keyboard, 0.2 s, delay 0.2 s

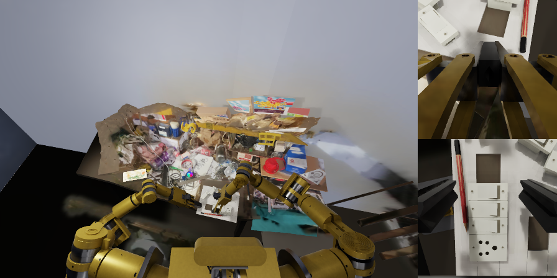R 48 1141 467, -30 95 7, 21 -1 98, 70. L -45 1176 480, 67 74 2, 3 0 -100, 0. Camera 1198, 1 75 66, 100 -1 0

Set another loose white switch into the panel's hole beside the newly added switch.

R> a5 w51 i2 e11 j5
